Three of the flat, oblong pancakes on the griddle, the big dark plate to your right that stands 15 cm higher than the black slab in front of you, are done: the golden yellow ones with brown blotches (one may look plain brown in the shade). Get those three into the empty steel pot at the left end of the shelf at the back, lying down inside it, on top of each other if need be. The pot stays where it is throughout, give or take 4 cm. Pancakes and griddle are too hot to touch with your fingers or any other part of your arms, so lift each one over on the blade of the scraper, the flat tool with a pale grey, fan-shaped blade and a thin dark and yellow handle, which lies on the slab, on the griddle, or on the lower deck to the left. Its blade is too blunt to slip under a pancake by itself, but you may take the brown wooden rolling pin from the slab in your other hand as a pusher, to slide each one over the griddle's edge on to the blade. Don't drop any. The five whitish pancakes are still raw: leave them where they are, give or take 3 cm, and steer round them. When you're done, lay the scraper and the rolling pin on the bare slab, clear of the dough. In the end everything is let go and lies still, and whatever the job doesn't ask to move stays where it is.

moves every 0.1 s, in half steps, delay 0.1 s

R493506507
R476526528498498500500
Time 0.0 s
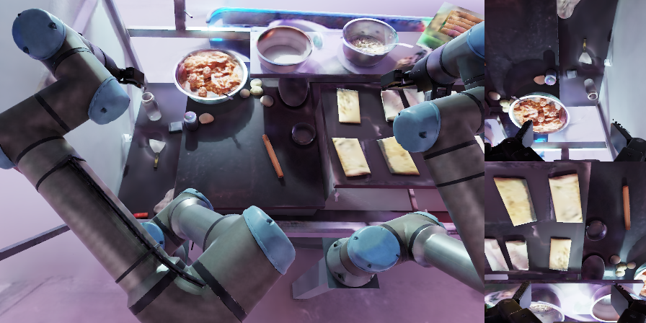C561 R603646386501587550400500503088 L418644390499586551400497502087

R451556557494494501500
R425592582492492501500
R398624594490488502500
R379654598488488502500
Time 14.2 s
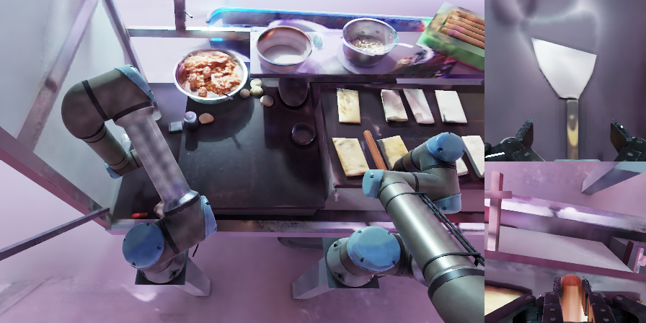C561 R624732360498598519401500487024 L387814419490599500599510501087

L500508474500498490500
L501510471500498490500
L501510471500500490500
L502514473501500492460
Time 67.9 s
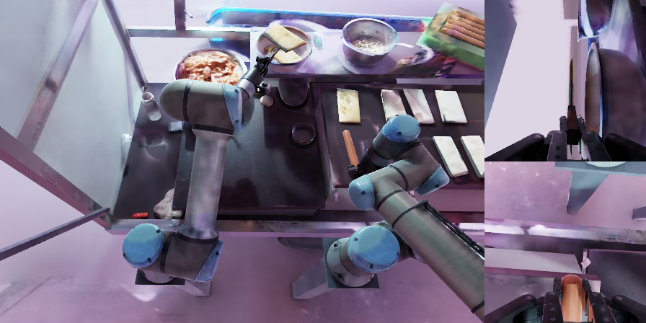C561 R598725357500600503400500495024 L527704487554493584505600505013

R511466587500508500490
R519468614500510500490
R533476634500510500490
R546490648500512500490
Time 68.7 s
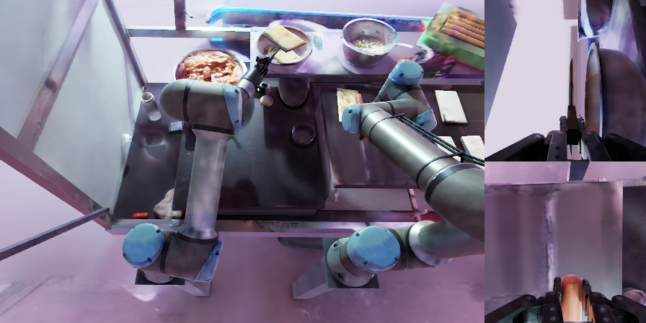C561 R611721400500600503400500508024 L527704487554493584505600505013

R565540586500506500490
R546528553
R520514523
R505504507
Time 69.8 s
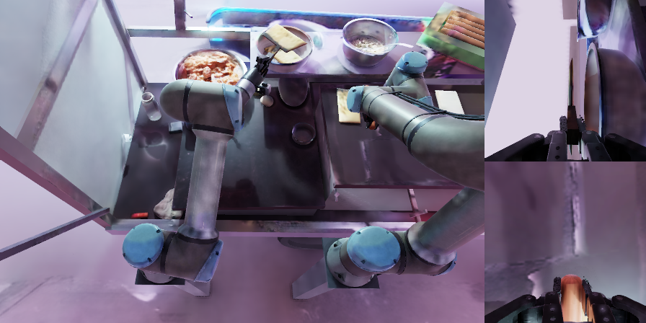C561 R622728415500600503401500511024 L527704487554494584504600504013

R500530502 L507498505488500514490
R500532500 L507498505489500516490
R502532500 L507498507487498516490
R502532500498500500490 L505500505489500516490
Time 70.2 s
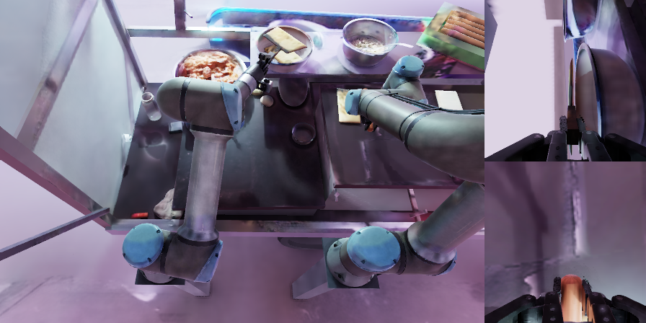C561 R622733416500600503401500512024 L528704488554506584494600497013

R502532500 L507500505486500515490
R500530498 L505500505487500516490
R500528498 L505498505485498519490
R494520499 L505500505485500519490
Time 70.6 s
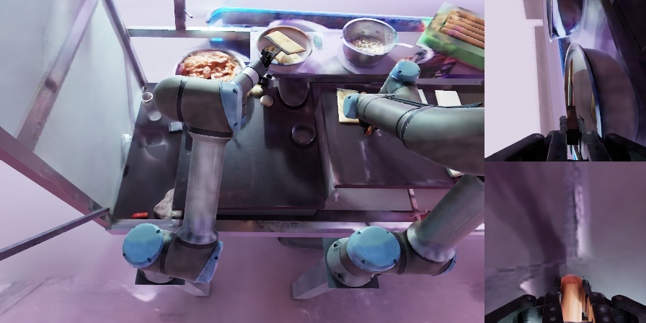C561 R623738416500600502401499512024 L529705489553517583486598490013

R488514500 L505500503485500519490
R478506502498496498490 L505500503485500519490
R472504503498494498490 L507498503485500521490
R470502505498490498490 L505498505485500519490
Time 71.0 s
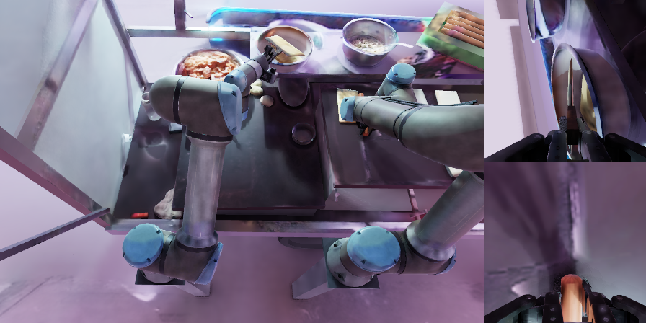C561 R620740416500600502401500511024 L531705490549533581472594479013

R470502505498490500490 L505496507487500516490
R470502505498490500490 L505496505488500514490
R468500505498490500490 L507496505488500514490
R472500503500492500490 L505496503490500512490
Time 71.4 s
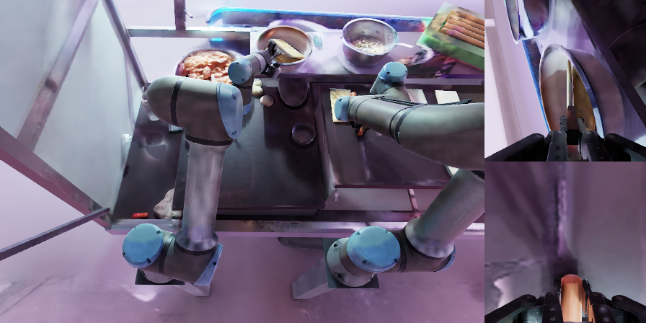C561 R616740417500600501400500506024 L531705491546543578464589472013

R476500502500494500490 L503494504491500510490
R486500500 L500494500495500507490
R492498499 L498492498497500507490
L495490497495500507490
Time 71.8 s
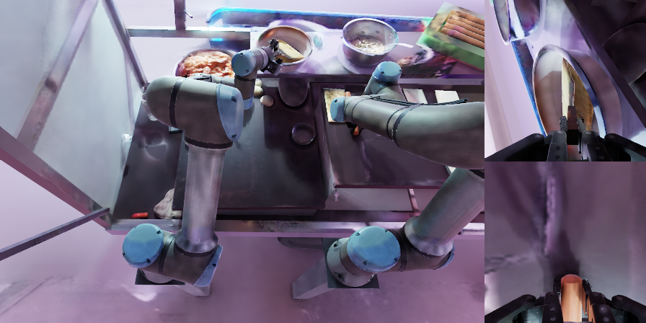C561 R611741418500600501400500502024 L532705491542551575457584467013

L493488495493500509490
L493486495492500512490
L491486493492500512490
L491484493492500512490
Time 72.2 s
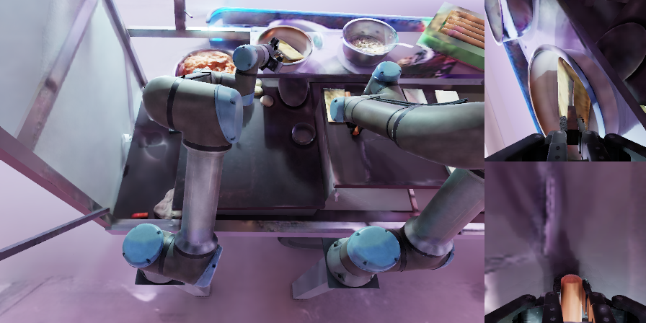C561 R611741418500600501400500502024 L531704490539557572452580463013

L491484493491500510490
L491484493492500512490
L491486493490500512490
L491486493492500512490
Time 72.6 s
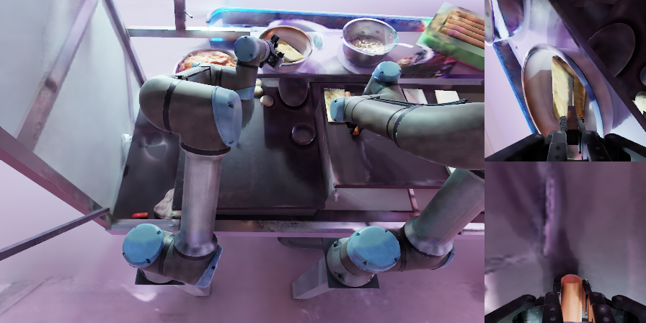C561 R611740418500600501400500502024 L529702489535564569447574459013

L493486493492500512490
L491484493493500509490
L490480491493500509490
L488478492496498503490
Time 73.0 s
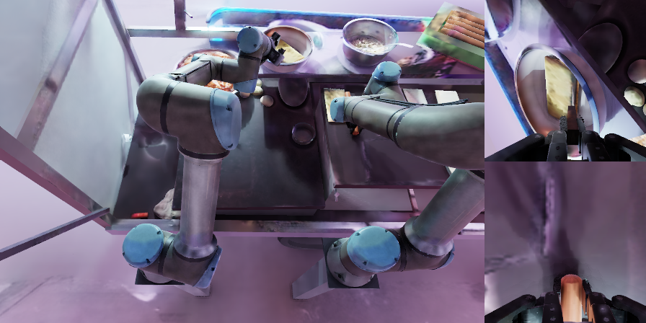C561 R611740418500600501400500502024 L528699487531569565442568455013

L488474492
L488470492503500495490
L486472492503500495490
L486472490507500493490
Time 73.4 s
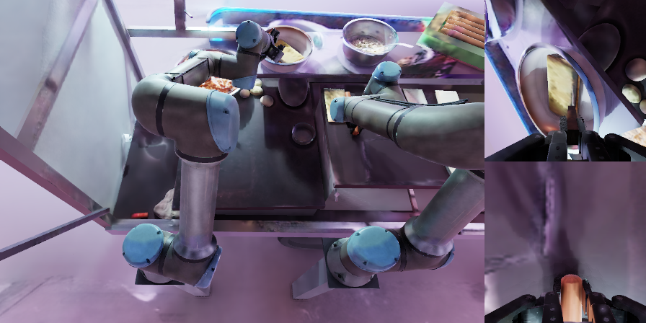C561 R611740418500600501400500502024 L526695486531569565442568455013

L486474490507500491490
L482480487512500486490
L479484485515500479490
L477490482520498474490
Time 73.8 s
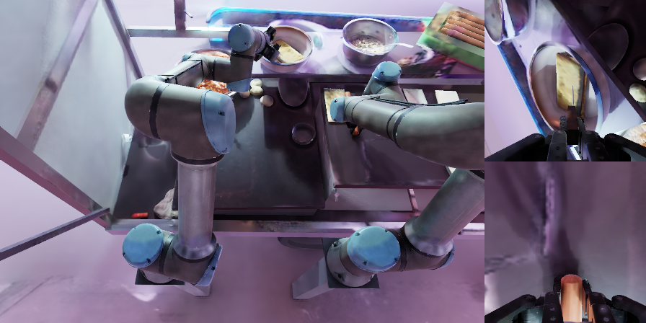C561 R611740418500600501400500502024 L524691484536563569447574459013

L475490482522500472490
L474492480524500472490
L475496482522500474490
L478500479518500475490
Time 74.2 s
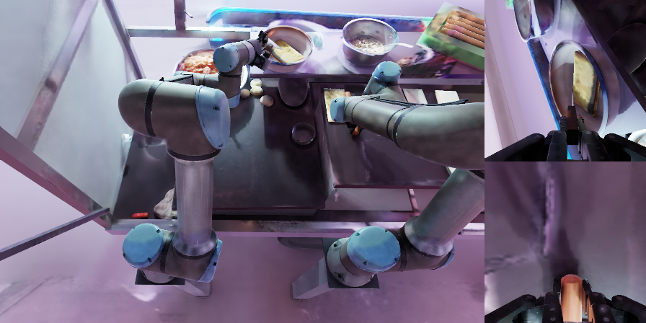C561 R611740418500600501400500502024 L520688481544548576459586469013

L480502479516500477490
L492506477511502484490
L500512476507502491490
L508514474503504495490
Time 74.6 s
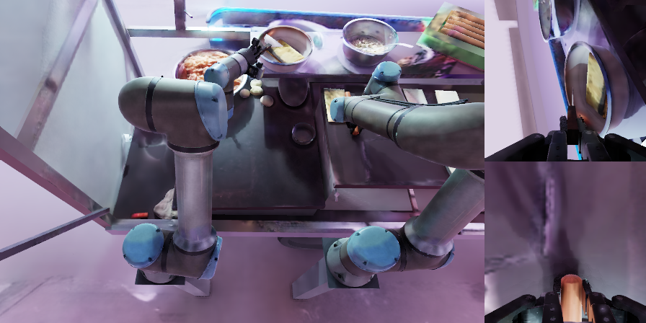C561 R611740418500600501400500502024 L517688477550532580473594480013

L509516472501504496490
L511516472501504496490
L511516472501504496490
L511516472501506496490
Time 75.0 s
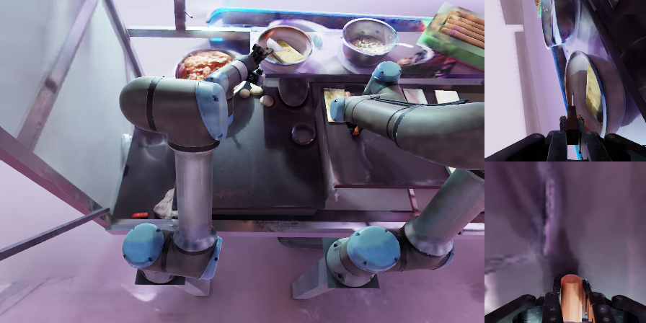C561 R611740418500600501400500502024 L519690472553529580475595483013

L512516474501506496490
L512514474501506496490
L512514474
L513516471501504496490
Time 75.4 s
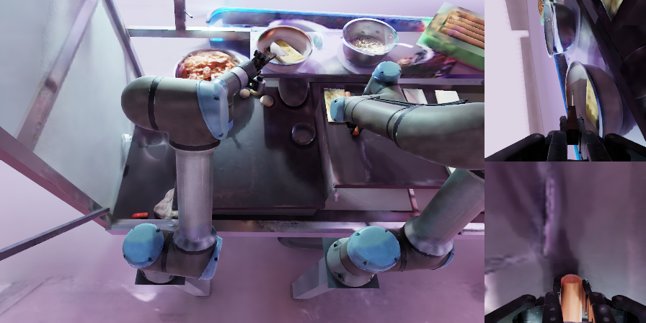C561 R611740418500600501400500502024 L521692467557526578477596485013

L513516471501504496490
L511516472503506495490
L509514472501504496490
L511516472501504496490
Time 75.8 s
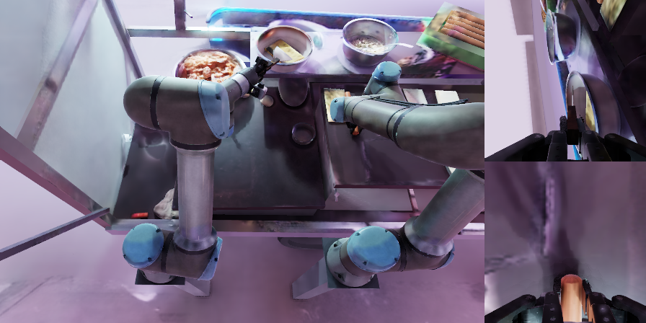C561 R611740418500600501400500502024 L524694462560523577479597487013

L511516472501504496490
L513516471502506498490
L511514472501506496490
L511514472501506496490
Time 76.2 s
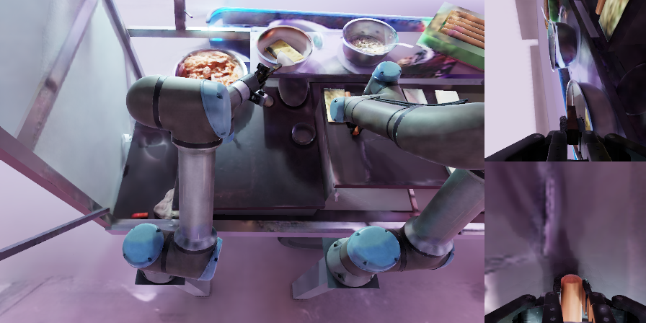C561 R611740418500600501400500502024 L526696458562521576481598489013

L511516472501504496490
L511516472502504498490
L513516471501504496490
L511514472501506496490
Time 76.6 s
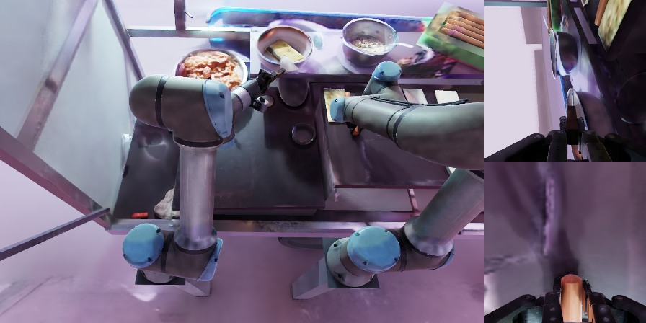C561 R611740418500600501400500502024 L528698452565518574483598491013

L513514471501506496490
L511514472502504498490
L510516474501504496490
L508514476
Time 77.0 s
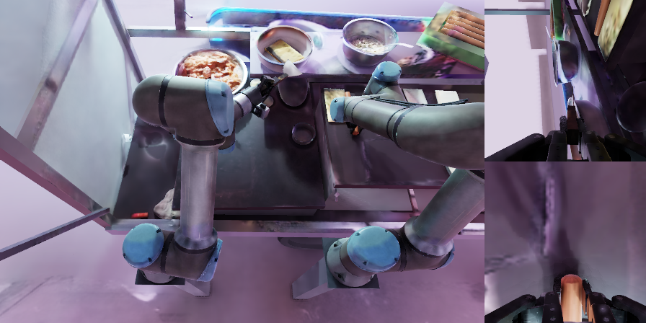C561 R611740418500600501400500502024 L530700447568515572485599494013

L509512480501504496490
L507510483
L506508487
L504508487500502498490
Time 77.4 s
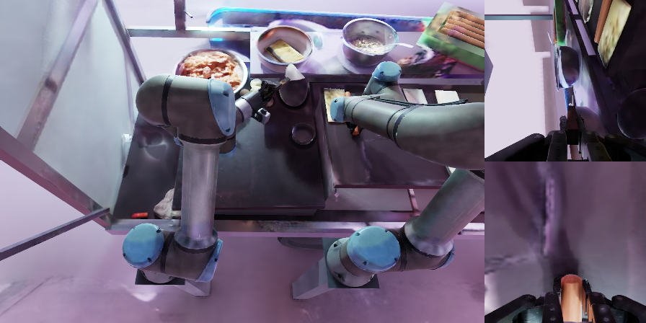C561 R611740418500600501400500502024 L532702444570513571487599495013

L504508489
L506508487500504498490
L504508487
L504508487
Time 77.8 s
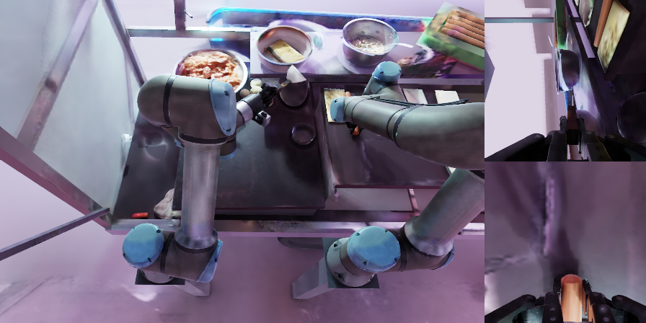C561 R611740418500600501400500502024 L533703442571512569488599495013

L502508489500502498490
L503506491
L503506491
L501504494
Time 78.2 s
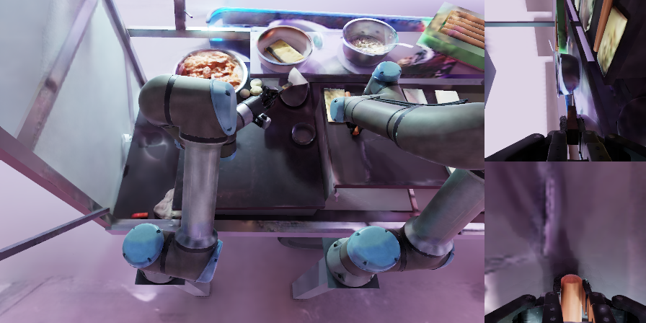C561 R611740418500600501400500502024 L534704440572511568489599496013

L503506493
L503506493502500500490
L501506494
L501504494500502498490
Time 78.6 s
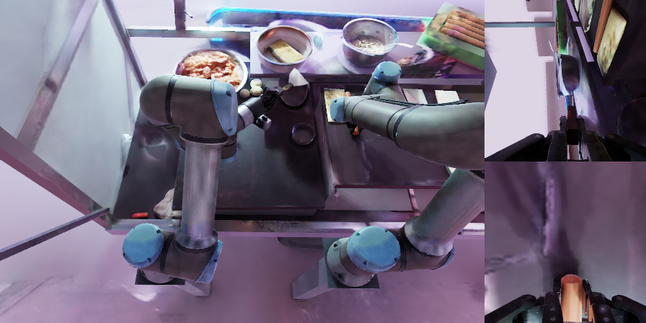C561 R611740418500600501400500502024 L534704439572510569489599497013

L501504496
L501504496
L499506496
L501504496
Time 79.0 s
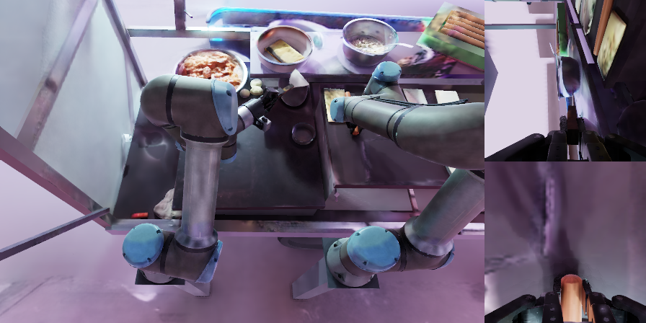C561 R611740418500600501400500502024 L534705438573510568490599497013

L501506494
L501504496500500500490
L501504494
L501504496502502498490
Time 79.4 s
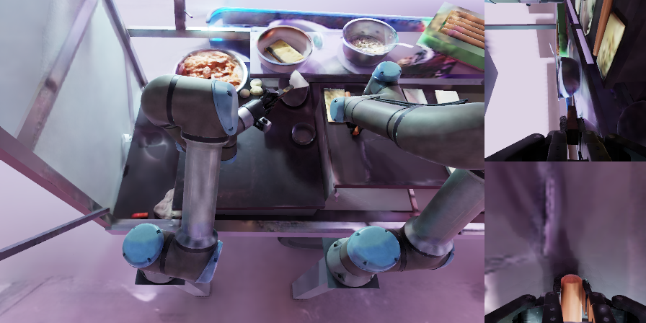C561 R611740418500600501400500502024 L535705437573510568490599497013

L501504496
hold
hold
hold
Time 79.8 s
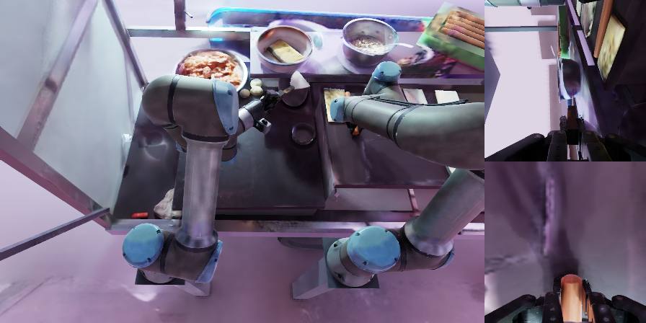C561 R611740418500600501400500502024 L535705436574509567491600498013

L510516509498504502490
L535552525499520504490
L561600538499538504490
L572636541499552504490
L566650527498554502490
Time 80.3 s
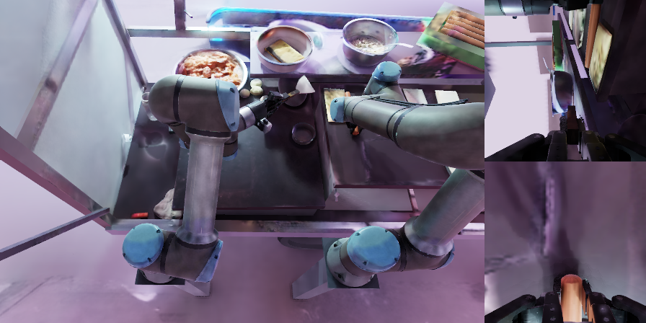C561 R611740418500600501400500502024 L541713440580510559489599498013

L549636512500550500490
L529596501500534498490
L510544498500516498490
L502512500
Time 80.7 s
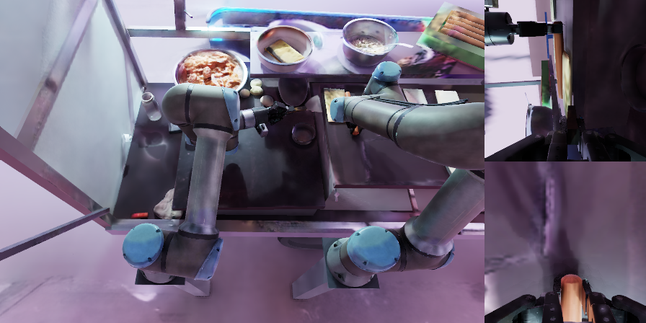C561 R611740418500600501400500502024 L550737443594511531488599502013

hold
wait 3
R490500502
R482500501
R472500501
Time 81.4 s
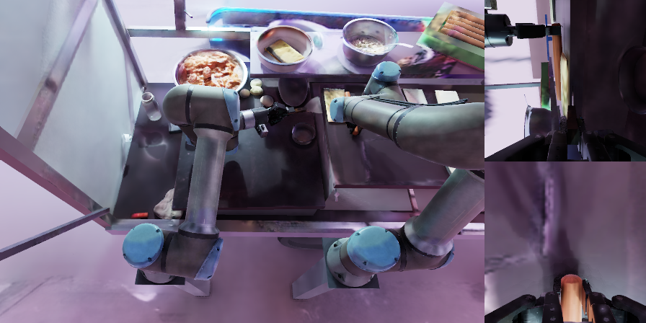C561 R610740418500600501400500502024 L551739443595510530489599502013

R471500499
R470500501
R470500501498498500490
R470500501
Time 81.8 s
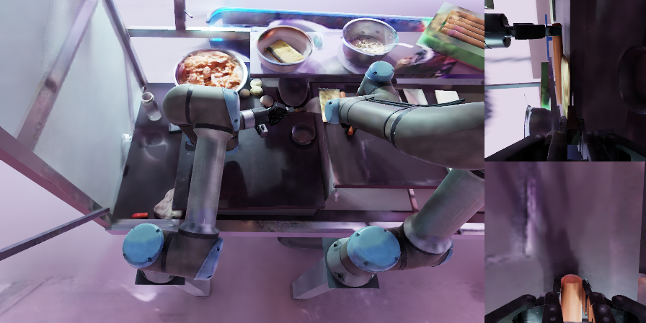C561 R605740418500600501400500502024 L551739443595510530489599502013

R468500501
R468500501
R469500499
R469500499
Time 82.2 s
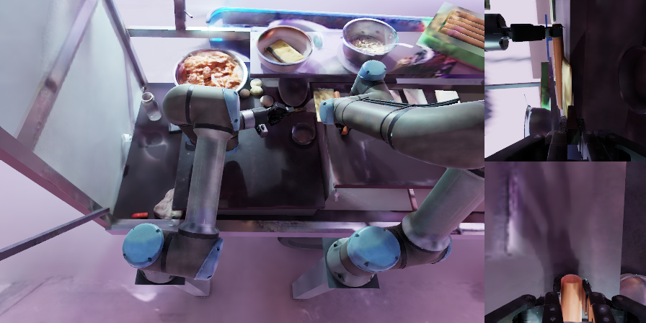C561 R599740418500600500400500501024 L551739443595510530489599502013

R469500499
R467500499
R469500499
R469500499498498500490
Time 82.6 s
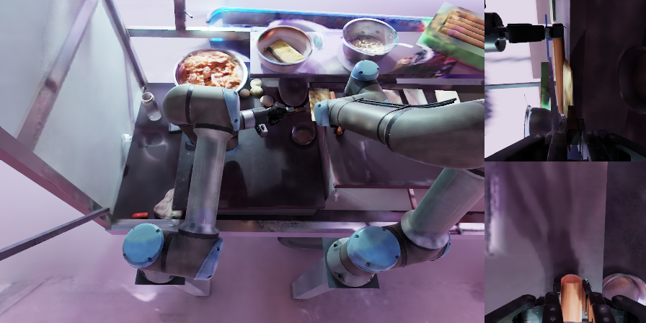C561 R594740418500600500400500501024 L551739443595510530489599502013

R472500501
R482500501
R492502501
R508486499
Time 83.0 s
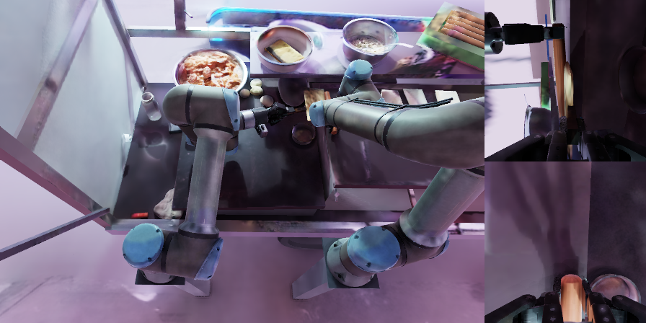C561 R590740419500600499400500500024 L551739443595510530489599502013

R516470499
R526428500
R531398501
R522420500
